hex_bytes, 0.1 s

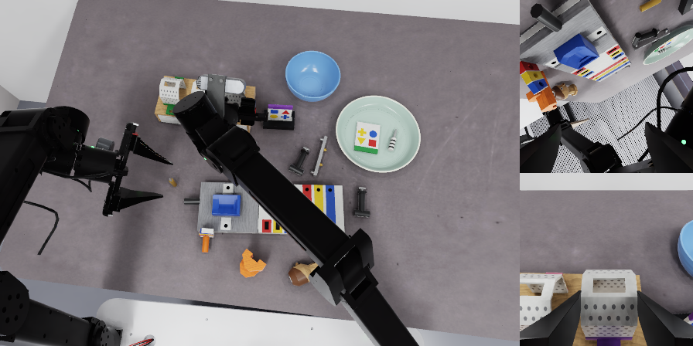R -60 645 385, 10 51 85, 99 0 -12, 44. L -183 607 185, 86 50 -8, 32 -43 84, 64. Camera 763, 0 95 31, 100 0 0

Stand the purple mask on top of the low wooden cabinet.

7F9803805800800800FFF8008008008008008004D4
